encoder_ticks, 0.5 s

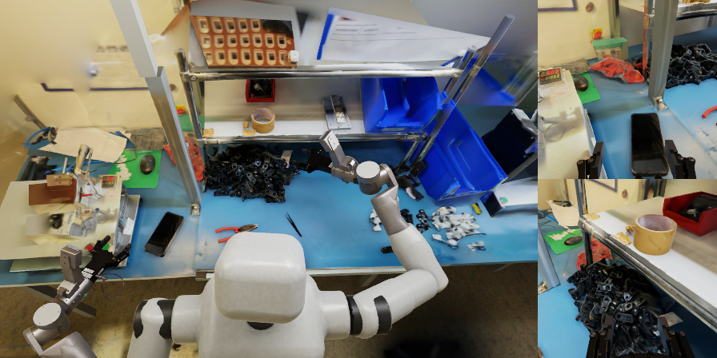R joints 41 56 -28 -105 52 41 28, 532 -143 272, 60 71 -38, 78 -63 5, 52. L joints 50 16 -71 -122 -38 20 -66, 258 450 193, 90 -34 -27, -35 -94 -1, 70. Camera -140 -3 1133, 56 -2 -83, -2 -100 1
2516,2685,1731,848,2637,2512,2370,52,2617,2229,1244,661,1619,2280,1297,70

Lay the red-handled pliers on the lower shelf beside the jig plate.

2523,2623,1564,940,2502,2323,2620,61,2617,2229,1244,661,1619,2280,1297,70
